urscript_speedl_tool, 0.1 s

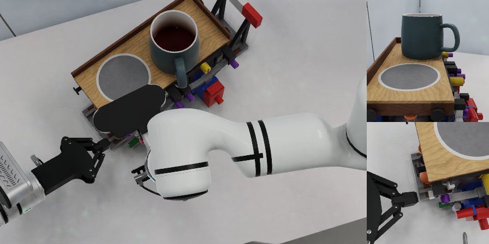R -45 802 170, -13 97 19, 89 2 46, 10. L -138 813 211, 72 37 58, 63 0 -78, 0. Camera 922, 0 96 30, 100 0 0

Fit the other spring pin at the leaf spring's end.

speedl(in_tool([0.087, -0.011, 0.014, 0.02, 0.08, -0.26]), a=5) # right
rq_move(255) # right
speedl(in_tool([0.000, 0.000, 0.000, 0.00, 0.00, 0.00]), a=5) # left
rq_move(255) # left
